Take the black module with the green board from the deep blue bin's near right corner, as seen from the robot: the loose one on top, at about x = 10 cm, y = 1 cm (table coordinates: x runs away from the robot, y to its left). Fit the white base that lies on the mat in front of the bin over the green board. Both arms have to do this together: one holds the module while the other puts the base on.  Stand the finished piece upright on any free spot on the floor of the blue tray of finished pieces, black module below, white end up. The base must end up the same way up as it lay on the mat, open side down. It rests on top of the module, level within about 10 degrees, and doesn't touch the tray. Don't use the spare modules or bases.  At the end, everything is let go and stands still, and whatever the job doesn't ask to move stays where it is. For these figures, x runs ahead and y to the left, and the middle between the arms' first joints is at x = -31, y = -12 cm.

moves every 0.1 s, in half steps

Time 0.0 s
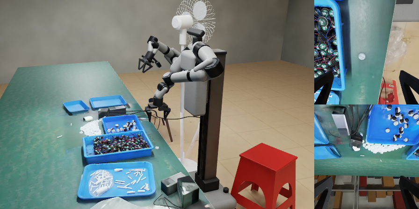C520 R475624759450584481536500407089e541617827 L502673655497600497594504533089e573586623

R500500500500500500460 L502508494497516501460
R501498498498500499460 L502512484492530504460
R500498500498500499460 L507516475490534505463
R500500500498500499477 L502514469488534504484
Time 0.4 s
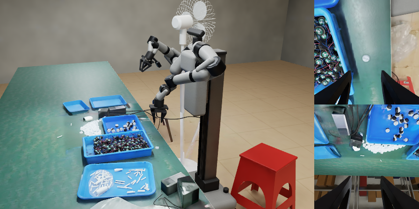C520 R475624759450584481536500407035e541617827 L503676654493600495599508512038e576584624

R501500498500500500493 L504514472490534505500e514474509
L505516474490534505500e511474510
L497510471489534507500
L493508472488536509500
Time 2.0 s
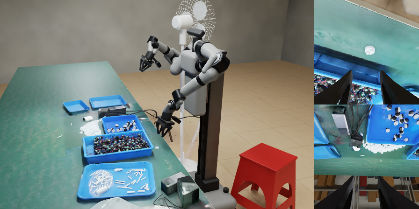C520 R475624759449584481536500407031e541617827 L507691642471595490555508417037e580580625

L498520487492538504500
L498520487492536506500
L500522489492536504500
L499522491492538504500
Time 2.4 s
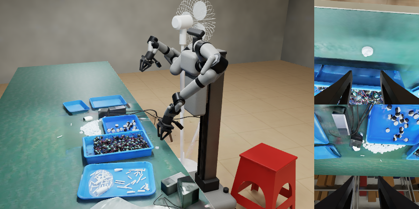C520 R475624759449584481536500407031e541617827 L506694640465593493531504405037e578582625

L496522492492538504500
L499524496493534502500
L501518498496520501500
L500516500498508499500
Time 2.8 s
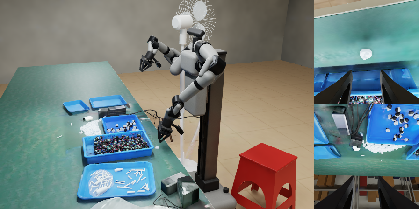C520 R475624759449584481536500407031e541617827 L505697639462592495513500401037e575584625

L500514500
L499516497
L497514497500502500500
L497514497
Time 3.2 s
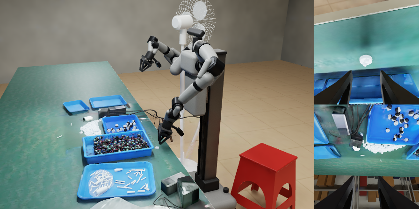C520 R475624759449584481536500407031e541617827 L506700639464593496511500401037e574585625

L496512499502504501500
L494508498
L495502496
L494500498
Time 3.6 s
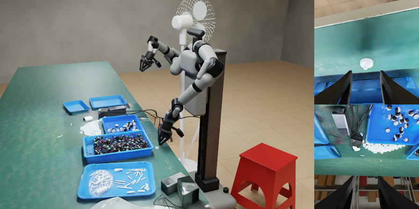C520 R475624759449584481536500407031e541617827 L505702639464593497510500400037e573586624

L495500496
L495500496
L497500497
hold
R499498502498502499500e502502501
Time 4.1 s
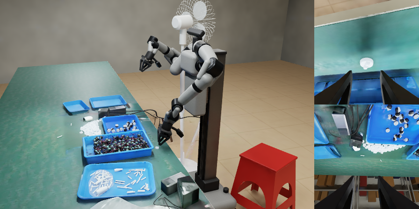C520 R475624759449584481536500407031e541617827 L505702639463593497509501400037e573586624

R494498506496504499500e502504501
R485494512494508500500e500506500
R476492521488512498500e503510499
R466488530484516497500e501514498
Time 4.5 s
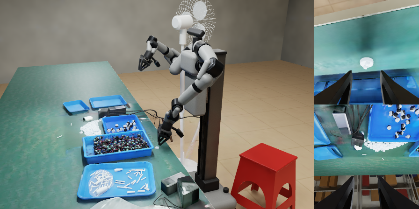C520 R472623762450584479531496405031e541619827 L505702639463593497509501400037e573586624

R460488535482520496500e501516498
R456488540480522497500e499520497
R452490547476524496500e499524496
R448492552472526494500e498528493
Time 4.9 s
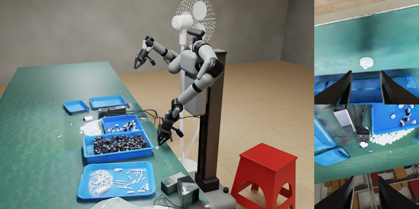C520 R463622770449583475516481403031e540623826 L505702639463593497509501400037e573586624

R445496555469528493500e494530492
R442502556465528490500e491532488
R442512556464528489500e488536487
R441520551464528487500e483538481
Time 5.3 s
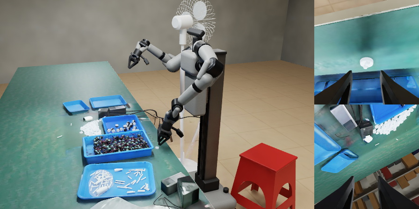C520 R452624781450580465496458409031e538629824 L505702639463593497509501400037e573586624

R440530543460526486500e478540477
R437540533459524483500e473540474
R438550520458520481500e466540469
R439558499459516479500e461540465
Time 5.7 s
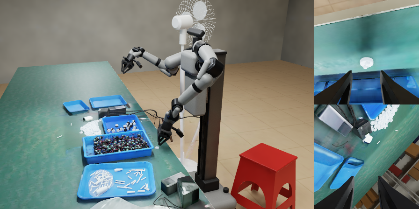C520 R439635786455575451475437426031e532637818 L505702639463593497509501400037e573586624

R440564479459512477500e457538459
R440568453462508476500e451536453
R443570427463502472500e447532447
R449566399465496473500e440526441
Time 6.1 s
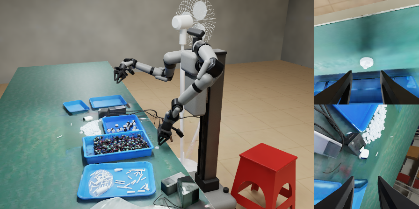C520 R428651774468568434459427445031e522644809 L505702639463593497509501400037e573586624

R456562374470492472500e440518436
R465554348474486472500e437512431
R479544327480480474500e434504428
R494532313485474476500e434496423
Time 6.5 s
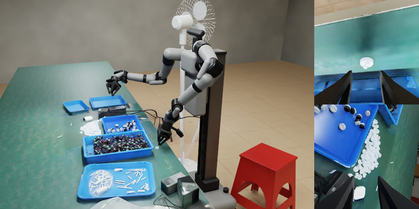C520 R424663747488562422450429451031e512646797 L505702639463593497509501400037e573586624

R510522304491470478500e435486420
R528516300498468480500e440480417
R547508302503464484500e445472417
R562502312508462488500e449466416
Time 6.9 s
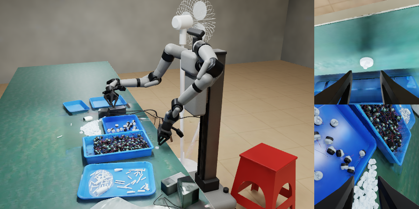C520 R432670703520562424454437437031e498642779 L505702639463593497509501400037e573586624

R575500325513462494500e455460418
R584502341517462500500e460454420
R591508363522462504500e468452423
R592510384525464507500e474450425
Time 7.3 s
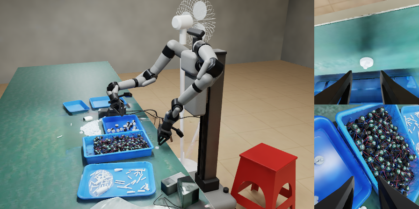C520 R451673673540572443474449418031e491633763 L505702639463593497509501400037e573586624

R587514404528466512500e479448427
R580518424528468516500e486448431
R571520444529470519500e491448435
R558524461529474521500e495450441
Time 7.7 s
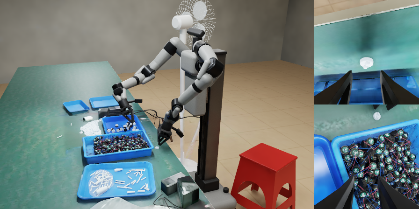C520 R468678659541586470500467406031e488623750 L505702639463593497509501400037e573586624

R545524474526476522500e500452445
R533522484525478524500e503456450
R522520491524480523500e505462455
R515516495522484523500e508466460
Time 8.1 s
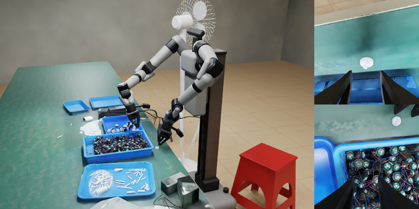C520 R474683657531594489517483403031e489615742 L505702639463593497509501400037e573586624

R508516501518486521500e507470469
R503512503515488518500e507474475
R497508503512492515500e505480479
R497506501509496512500e505486485
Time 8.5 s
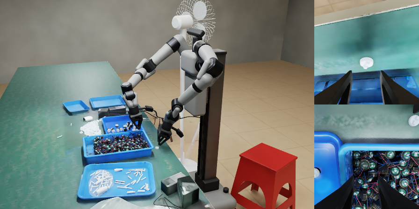C520 R475686658520598503527497404031e490610736 L505702639463593497509501400037e573586624

R500504500506498506500e503492491
Re502498494
hold
hold
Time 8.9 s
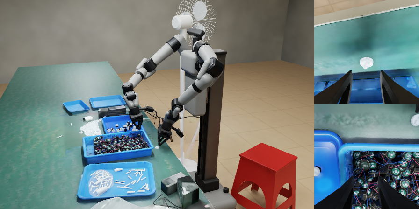C520 R475686658517598505528500404031e490609735 L505702639463593497509501400037e573587624

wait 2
R502520501 L496510499
R505538504 L492516499
R510540501 L492518504
R510534501 L493514508
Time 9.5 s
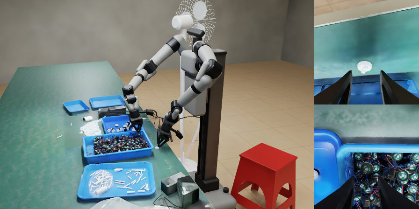C520 R474692659516599506527502404031e491611734 L504704638463593497510500400037e572588624

R507526498498498499500 L495510502
R508522496 L494508500
R508518496 L495506502
R506512496 L494506504
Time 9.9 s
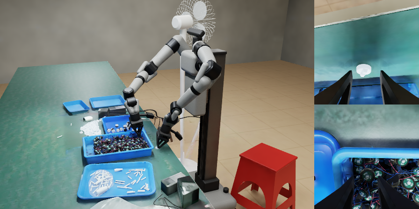C520 R475696659515599506527502404031e492613733 L503706638463593497510500400037e570590624

R506510496 L496506505
R504510495 L495506502
R505512498 L495506502
R505510498 L495504502
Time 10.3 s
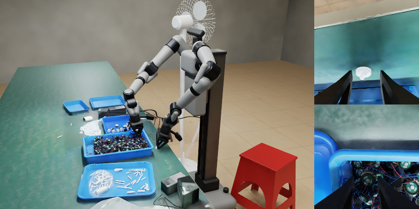C520 R475698659515599506527502404031e493614732 L503707638463593497510500400037e570591624

R506506496 L496502505
R504500495 L497502503
R504498495 L497500503
R504500495 L499500504
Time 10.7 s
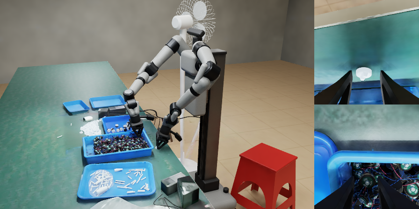C520 R475699659515599506527502404031e493614732 L503707638463593497510500400037e569591624

R504500495 L499500504
L497500503
hold
hold
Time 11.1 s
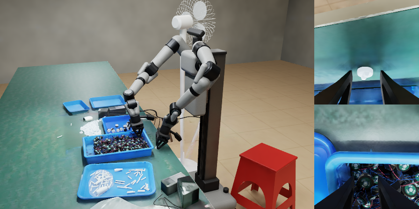C520 R475699659515599506528501404031e493614731 L502707638463593497510500400037e569591624

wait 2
R499500502
L499502502
hold
R500502500 L500504500
R499502502499500502494 L501502498498498499494
R499502502499500502494 L501502498498498499494
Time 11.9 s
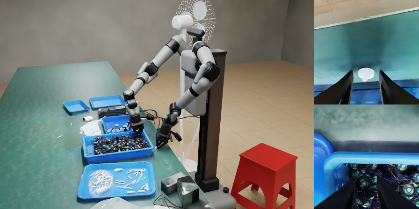C520 R476699658516599505528500404026e493614731 L502708639463593497510500400033e569591624

R500500500500500500488 L500500500500500500488
R499502504502500501488 L500500500500500500488
R499502502502500501489 L499500502500500500488
R497500501500500500490 L500500500500500500488
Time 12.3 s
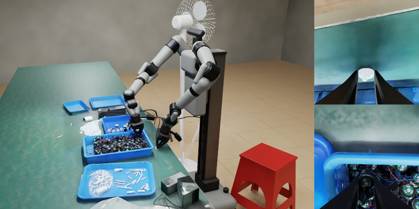C520 R476699658516599505528500404019e493614732 L502708639463593497510500400022e569591624

R497500501500500500494 L499500502500500500494
R499502502502500501494 L500500500500500500494
R499502502502500501494 L500500500500500500494
R499502502500500500504 L500500500500500500504
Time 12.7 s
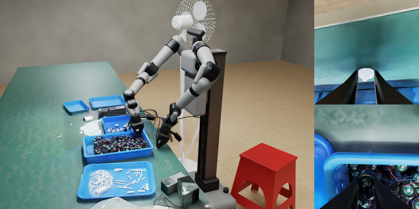C520 R476699658516599505528500404019e493614732 L502708639463593497510500400022e569591624

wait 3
R501478498
R500458500
R493438508499506502500 L504492501
R485428518499510502500 L506486500
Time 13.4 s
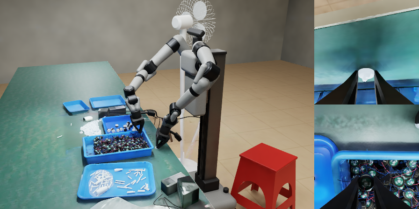C520 R477690658517599503526499404019e491612736 L502707639463593497509501400022e569591624

R484448522502508501500 L504484499
R472476543504518501500 L511478493
R469490557502528501500 L516470497
R469500559502526501500e484474558 L516472497
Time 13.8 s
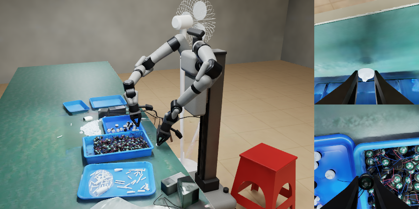C520 R472685666517599503513500401019e487607747 L503703640462593498509501400022e572588624

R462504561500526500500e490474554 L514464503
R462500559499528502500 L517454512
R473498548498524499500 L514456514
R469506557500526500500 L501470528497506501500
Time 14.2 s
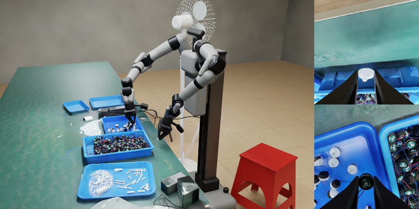C520 R466686676516599500498500400019e485604756 L505696643462593498509501400022e576583625

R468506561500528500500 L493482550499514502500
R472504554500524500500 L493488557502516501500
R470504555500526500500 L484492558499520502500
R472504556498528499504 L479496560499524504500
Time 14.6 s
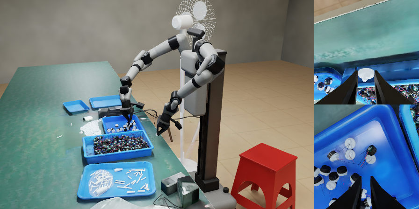C520 R459688688516599496477500403011e485602766 L502693654460592502498501400022e574583625

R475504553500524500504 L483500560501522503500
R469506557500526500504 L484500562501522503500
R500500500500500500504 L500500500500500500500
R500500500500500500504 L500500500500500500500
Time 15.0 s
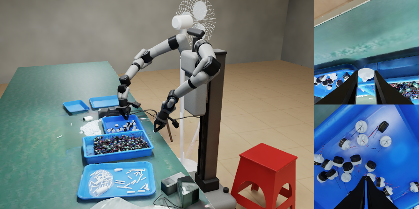C520 R454689696514599495466501406001e486601772 L500693662459591507489502401022e570585625

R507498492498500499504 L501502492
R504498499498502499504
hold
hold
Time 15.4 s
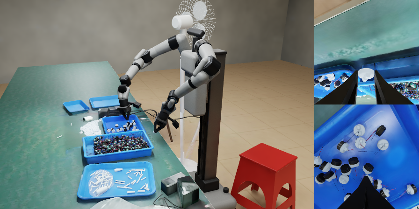C520 R455688695514599495466500406000e486601771 L499693661458591507489502401022e570585625

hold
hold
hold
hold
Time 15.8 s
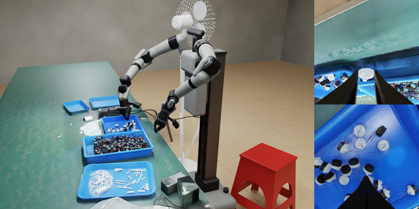C520 R455689695515599495466500406000e486601771 L499693661458591506488502401022e570585625

hold
R508502494500488511527
R519506490503476522527
R524508485503470527518
R521504482503470527500
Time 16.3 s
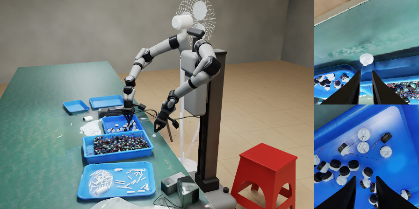C520 R459691694501600498481498402026e486599771 L499693661458591506488502401015e570585625

R519502481503470527500 L500500500500500500491
R521502478501470526500 L500500500500500500492
R521504478501470528500 L500500500500500500495
R522506480501470528500
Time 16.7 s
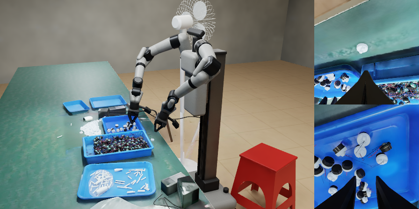C520 R463692692485599499500498400026e486597769 L499693661458591506488502401000e570585625

R524504479501470526500
R523504478503470527500
R521502476503470529500
R526504475501470526500
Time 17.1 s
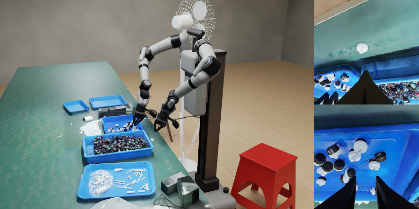C520 R468694689465593495523504403026e487595766 L499693661458591506488502401000e570585625

R523506476502470524500
R516508478500474523500
R511504481500482517500
R505506487499490508500
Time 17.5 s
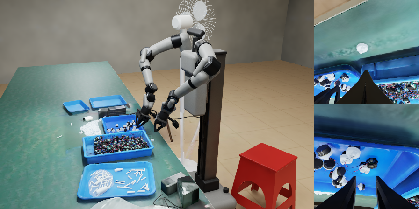C520 R471696686454588491536509407026e487596762 L499693661458591506488502401000e570585625

R498506489
R496512492
R496512494
R500514494
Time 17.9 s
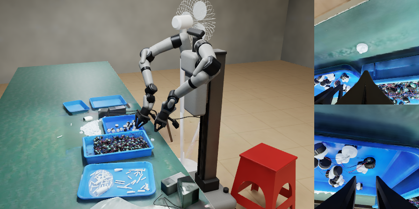C520 R470697685453587489537509407026e487597761 L499693661458591506488502401000e570585625

R498514493
R498510495
R501504496
R501502496
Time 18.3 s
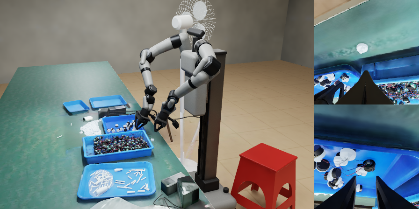C520 R469698685453587489537509407026e487598761 L499693661458591506488502401000e570585625

R502502494
R501502496
R501502496
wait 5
R499508497500496500500 L499514504499508497538
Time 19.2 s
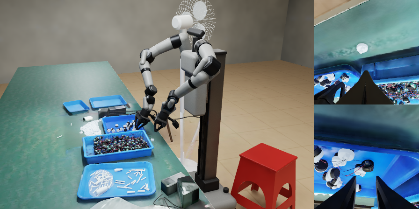C520 R469699684452587488537508408026e487599760 L499693661458591506488501401006e569585625

R495516496499492502500 L495526507498514495538
R495522496500492500500 L493536513498520493526
R498524499501494498500 L494538517500520494506
R497518497 L493534513499516496500
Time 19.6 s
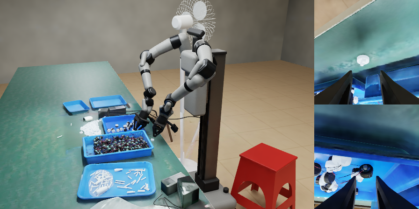C520 R467702683452587486541508409026e487601759 L499700662463593509476500403037e564589626

R501510498 L495518509499508497500
R501508498 L495514509
R499508497 L492514506
R498510499 L492516504
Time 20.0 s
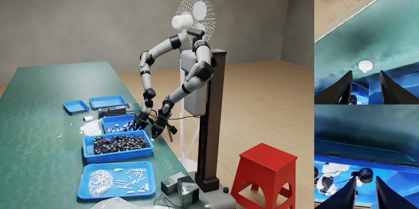C520 R467704683452587486541508409026e487602758 L498704663465593510473500404037e561591626

R501508498 L494514504
R501504498 L494510504
R499504497 L492508504
R498504499 L490508503
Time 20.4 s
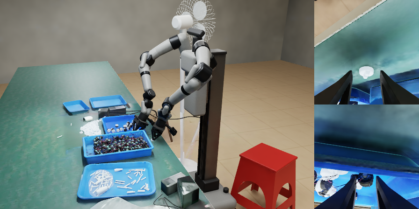C520 R467705683452587486541508409026e487603758 L498706663465593510473500404037e560593626

R499506497 L489510502
R499504497 L490508503
L492502504
L494498504
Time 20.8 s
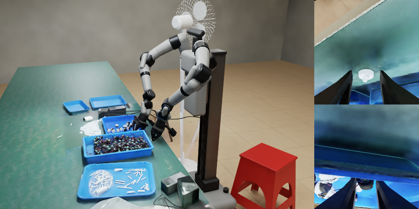C520 R466706683452587486541508409026e487603758 L497707664465593510473500404037e559594627

L495498502
L495498502
L495498502
L495498502
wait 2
